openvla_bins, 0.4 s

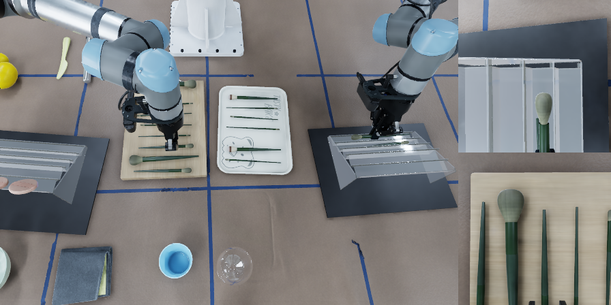R -155 -32 830, -6 41 91, -7 -91 41, 27. L 418 -51 846, -4 63 78, -11 -78 62, 9. Camera 808, 6 -41 -91

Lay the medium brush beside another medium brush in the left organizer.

127 134 138 128 127 127 56 128 133 138 128 128 128 0
